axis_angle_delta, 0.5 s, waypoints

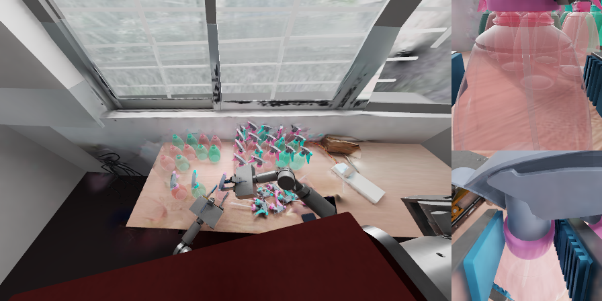R 317 -53 143, 22 81 -55, 96 -26 0, 30. L 313 -38 93, 71 -71 -1, -71 -71 0, 68. Base. Head -11 51. Camera 60 -15 754, 61 -12 -78, -20 -98 0

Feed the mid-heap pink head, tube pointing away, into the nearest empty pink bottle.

right position: -0.1 -0.1 -0.1; rotation: -0.81 -0.41 0.43 0.1; gripper: 4.3
left position: -0.1 -0.1 0.1; rotation: 0.48 -0.61 -0.63 0.1; gripper: 6.0
